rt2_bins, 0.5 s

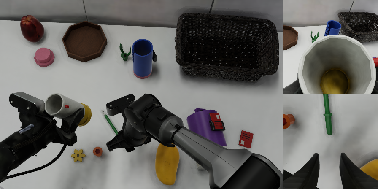R 266 29 82, -4 14 -99, 53 -84 -14, 27. L 283 162 251, 76 -47 -44, -39 -88 26, 48. Camera 16 -16 951, 41 3 -91, 7 -100 0

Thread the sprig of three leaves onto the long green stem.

0 137 137 119 124 121 135 187 128 128 128 128 128 128 162
